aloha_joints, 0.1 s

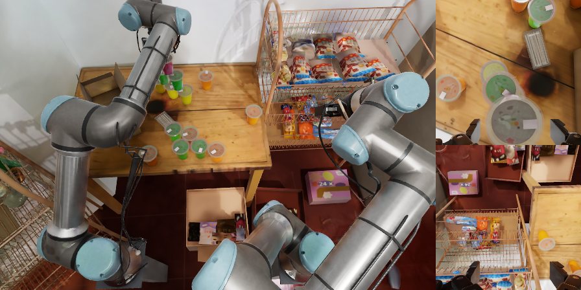R joints 45 -127 111 -95 -70 -41, 371 -385 408, 47 1 -88, -1 100 1, 88. L joints 70 -45 34 -80 -90 -45, 787 183 271, 0 0 -100, -42 91 0, 87. Camera -91 -28 1066, 48 -1 -88, -2 -100 0
[1.217, -0.777, 0.591, -1.388, -1.574, -0.786, 0.99, 0.791, -2.217, 1.943, -1.653, -1.229, -0.720, 1.00]

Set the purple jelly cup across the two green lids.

[1.217, -0.772, 0.568, -1.369, -1.574, -0.786, 1.00, 0.791, -2.217, 1.943, -1.653, -1.229, -0.720, 1.00]
